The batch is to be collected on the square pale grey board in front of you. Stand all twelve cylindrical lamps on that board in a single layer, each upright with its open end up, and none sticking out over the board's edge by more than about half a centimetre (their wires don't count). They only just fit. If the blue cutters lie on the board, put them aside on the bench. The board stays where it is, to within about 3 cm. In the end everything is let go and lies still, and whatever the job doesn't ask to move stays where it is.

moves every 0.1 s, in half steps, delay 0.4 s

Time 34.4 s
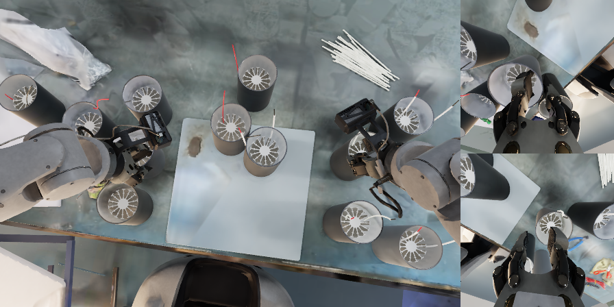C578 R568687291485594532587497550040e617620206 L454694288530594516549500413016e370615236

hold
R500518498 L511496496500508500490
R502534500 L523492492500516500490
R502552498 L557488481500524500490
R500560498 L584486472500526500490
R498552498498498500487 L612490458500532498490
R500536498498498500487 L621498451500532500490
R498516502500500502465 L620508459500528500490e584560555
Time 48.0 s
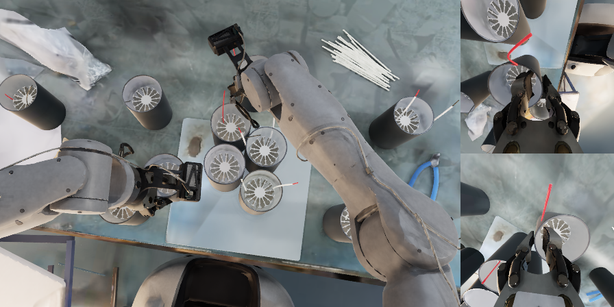C578 R507701338481590540588498548016e560630249 L469691268534594498494501400016e375623240

R499448506 L560540493498510500490
R498448511 L539538501
R498456511 L524528496
R500472508 L509516494
R500482508e504504497 L503508493
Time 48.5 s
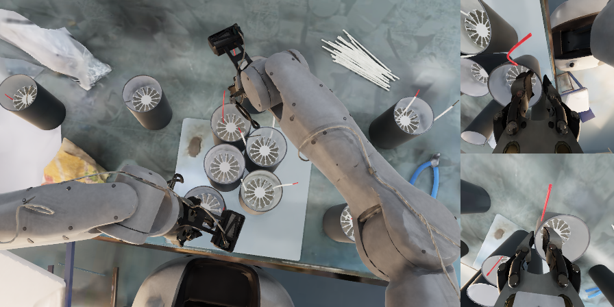C578 R507698337481591538588498548016e561630249 L486694254533594488466500406016e387632247

R499488506e504506497 L501504494e501494506
R496492503 L501502494
R494492503 L499502496
R496492503 L499502494
R497492505 L499502494
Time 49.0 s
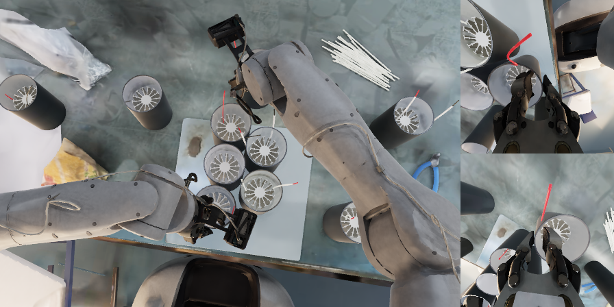C578 R508693338482590539588497547016e562628250 L490699255532594488465500406016e392636249

R497492505 L499502494
R497492505 L501502494
R497490505 L501502494
R497490505 L501502494
R497492505 L501502494
R496492503 L501502494
R496492503 L501502496
R499492504
R499492504
R499492504
R509490496502488502490 L508506499
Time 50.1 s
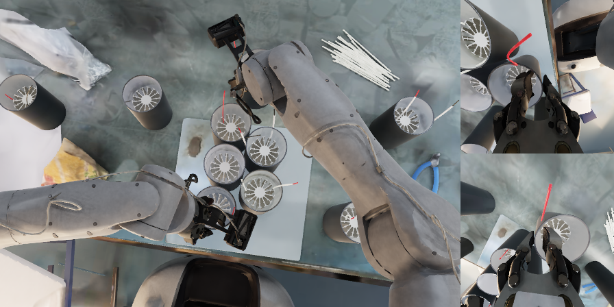C578 R507693337481590539588498547016e562628249 L490699254532594487465499406016e392635250

R518488486502476502490 L516510499498500502490
R543486471502466500490 L512510500
R561484458502460500490 L504508501
R585484443502454500490 L500506502500500500507
R601486432502452500490 Le500486510
R605492421502454500490 L500504500500500500514e500484512
R600496416502456500490e591504434 L496504503500500502514
